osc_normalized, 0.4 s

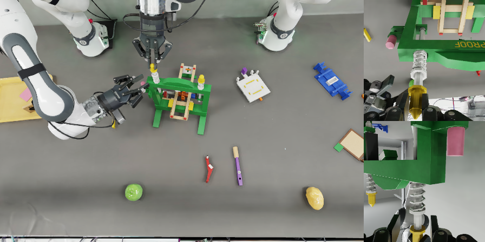R 426 -133 347, -57 82 -2, -82 -57 0, 37. L 393 -89 400, 51 -12 -86, 15 99 -4, 16. Camera 827 39 1061, -32 -4 -95, 0 100 -4

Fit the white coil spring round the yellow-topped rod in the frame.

[0.000, 0.000, 0.000, 0.000, 0.000, 0.000, 0.11, 0.003, 0.001, -0.061, -0.005, 0.006, -0.004, 1.00]
